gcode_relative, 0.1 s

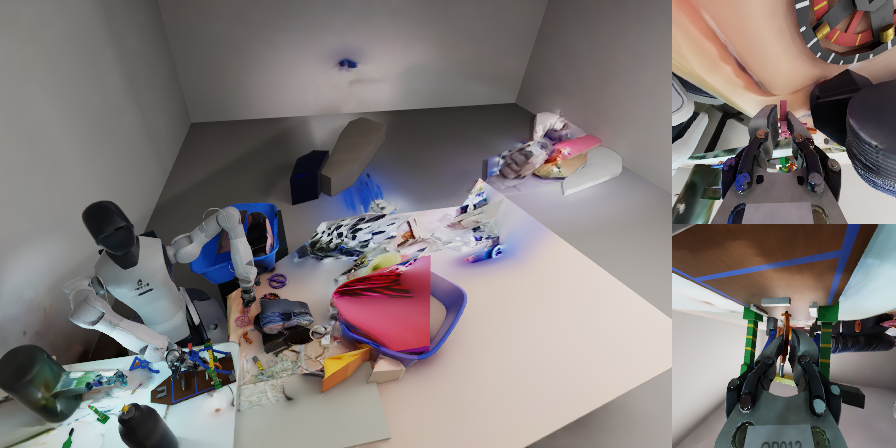R 488 134 116, 35 60 -72, -89 45 -5, 7. L 219 448 71, 11 -12 -99, 75 66 0, 10. Camera 1532 217 1658, -66 42 -62, 53 85 0

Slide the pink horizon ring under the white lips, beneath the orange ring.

T1 G91 G1 X-1.9 Y-0.1 Z0.0 A0.2 B1.9 C0.0 S0.0
T2 G91 G1 X0.0 Y0.0 Z0.0 A0.0 B0.0 C0.0 S0.0
